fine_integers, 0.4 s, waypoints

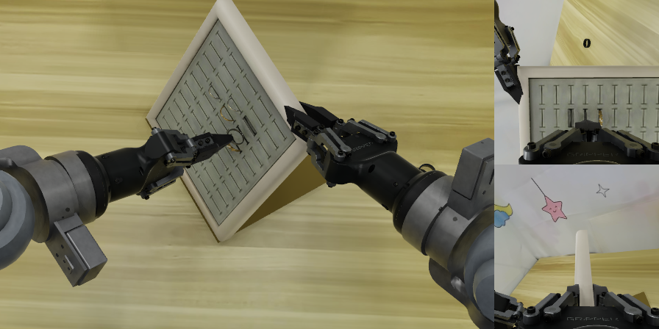R 415 13 203, 63 68 -37, 48 -72 -51, 16. L 392 83 147, 48 -72 -50, -29 41 -86, 1. Camera 97 40 1000, 30 2 -95, 6 -100 0
41489,1279,20276,-21127,-2585,-11085,1602,39218,8275,14739,-7386,23926,-13815,132

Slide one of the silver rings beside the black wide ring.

41489,1279,20276,-21119,-2578,-11107,0,38090,9115,14998,-7389,23938,-13781,0
